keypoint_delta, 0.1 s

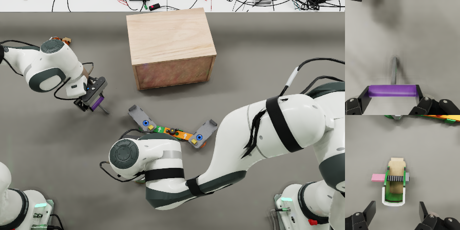R -97 908 164, 1 100 6, 99 0 -11, 74. L -313 982 479, 16 98 -9, -54 1 -84, 73. Camera 1028, 2 92 40, 100 -2 0

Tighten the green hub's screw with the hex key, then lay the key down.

R486511500497500506505499502 L490510505496502547450504482
